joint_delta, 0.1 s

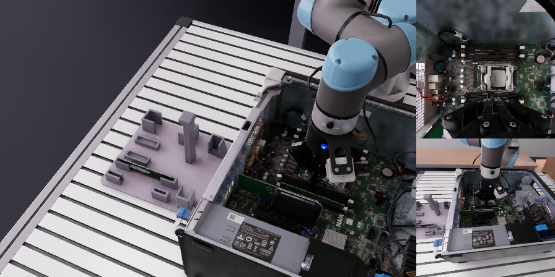R joints 61 -93 140 -137 -91 -29, 367 -52 54, 0 0 -100, 0 100 0, 0. Camera 950 -21 828, -58 -27 -77, -41 91 0

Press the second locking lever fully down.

R496506503492501498499
